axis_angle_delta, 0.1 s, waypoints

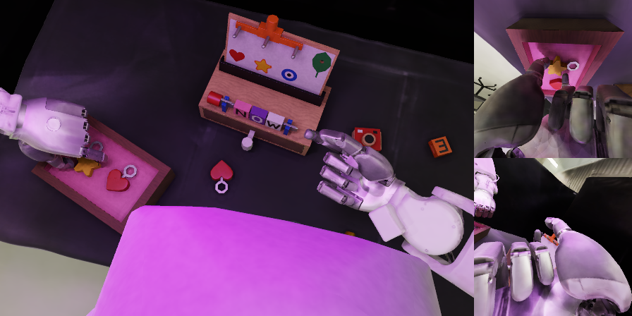R 399 -51 211, 16 81 57, -16 -55 82, 23, tips -47 -79 197, -44 -109 196, -26 -77 97, -6 -78 92, 12 -86 82. L 323 345 62, 0 0 -100, 41 -91 0, 41, tips -50 72 196, -48 124 197, -27 81 94, -5 83 90, 13 89 80. Camera 174 24 794, 27 6 -96, 21 -98 0

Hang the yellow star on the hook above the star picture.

right position: 0.0 0.0 0.0; rotation: -0.88 -0.48 0.07 0.9; gripper: 2.5; thumb: 0.1 -0.1 0.0; index: 0.0 0.1 -0.1
left position: 0.0 0.0 -0.2; rotation: 0.99 -0.06 -0.15 0.6; gripper: 4.3; thumb: 0.0 0.0 0.0; index: 0.0 0.0 0.0; middle: 0.0 0.0 0.0
